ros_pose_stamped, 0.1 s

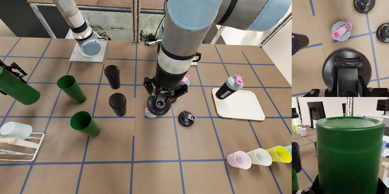R 513 -506 243, 62 74 -26, 77 -64 0, 75. L 603 98 327, 0 0 -100, 19 98 0, 31. Camera 819 15 709, -50 7 -86, 2 100 6
right_pose: {position: {x: 0.5133, y: -0.5060, z: 0.2433}, orientation: {x: -0.719, y: -0.335, z: -0.550, w: 0.259}}
right_gripper: {position: 0.0754}
left_pose: {position: {x: 0.6030, y: 0.0982, z: 0.3267}, orientation: {x: 0.098, y: 0.995, z: -0.002, w: 0.000}}
left_gripper: {position: 0.0309}

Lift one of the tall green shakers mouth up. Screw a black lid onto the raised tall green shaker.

right_pose: {position: {x: 0.5132, y: -0.5067, z: 0.2812}, orientation: {x: -0.719, y: -0.337, z: -0.551, w: 0.258}}
right_gripper: {position: 0.0348}
left_pose: {position: {x: 0.5836, y: 0.0857, z: 0.3948}, orientation: {x: 0.004, y: 1.000, z: -0.002, w: 0.000}}
left_gripper: {position: 0.0000}
